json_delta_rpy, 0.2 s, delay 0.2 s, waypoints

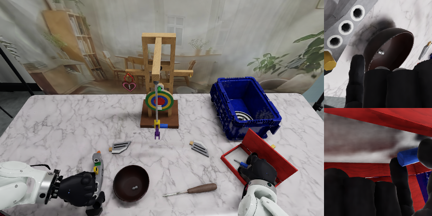R 403 -358 21, 62 35 -71, -52 85 -4, 23, tips -14 -141 196, -3 -164 188, -30 -138 94, -13 -137 83, 2 -129 80. L 283 226 65, 21 3 -98, 16 -99 0, 46, tips -44 138 190, -31 187 187, -29 139 86, -18 136 76, 1 131 70. Camera 84 -15 708, 68 0 -73, 0 -100 0

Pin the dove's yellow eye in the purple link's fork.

{"right": {"position": {"x": 2.9, "y": 0.2, "z": -2.1}, "rotation": {"roll": -0.2, "pitch": 0.3, "yaw": 0.4}, "grip": 0.23, "thumb": {"thumb_x": -0.1, "thumb_y": 0.1, "thumb_z": 0.0}, "index": {"index_x": 0.0, "index_y": -0.1, "index_z": 0.1}}, "left": {"position": {"x": -0.2, "y": -0.2, "z": 0.0}, "rotation": {"roll": 0.0, "pitch": 0.1, "yaw": 0.0}, "grip": 0.52, "thumb": {"thumb_x": 0.2, "thumb_y": 0.1, "thumb_z": 0.0}, "index": {"index_x": 0.1, "index_y": -0.1, "index_z": 0.0}}}
